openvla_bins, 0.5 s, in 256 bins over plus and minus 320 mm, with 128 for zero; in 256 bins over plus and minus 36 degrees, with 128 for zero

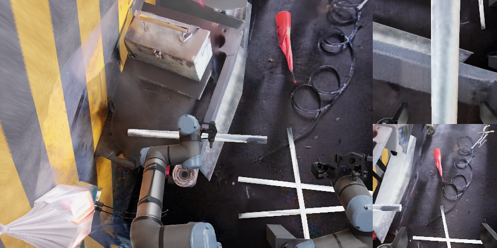R 462 115 1176, 11 -34 93, 99 0 -12, 88. L 43 52 1634, 13 16 98, -6 99 -16, 87. Camera 2526, -13 -16 -98

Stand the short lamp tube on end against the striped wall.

128 128 128 128 128 128 255 128 128 128 128 128 128 139
